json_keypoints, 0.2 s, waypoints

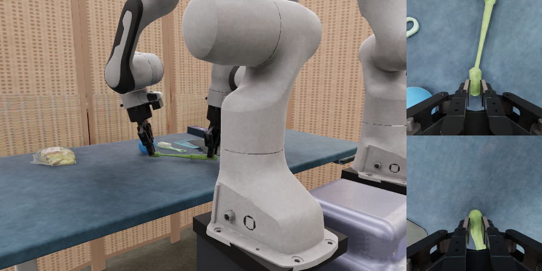R 380 50 39, 15 8 -99, -47 88 0, 16. L 531 198 37, -13 -21 -97, -83 55 -1, 15. Camera -368 614 280, 80 -56 -19, -57 -82 0
{"right": {"points": [362.7, 41.2, 157.8, 388.8, 34.5, 39.5, 371.9, 66.2, 39.4]}, "left": {"points": [547.3, 223.5, 153.4, 516.8, 207.2, 37.2, 545.6, 188.2, 37.4]}}

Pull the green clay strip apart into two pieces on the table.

{"right": {"points": [355.1, 36.4, 158.9, 382.0, 31.2, 40.7, 364.2, 62.6, 40.8]}, "left": {"points": [544.0, 230.8, 155.9, 511.6, 214.9, 40.1, 539.9, 195.7, 39.9]}}
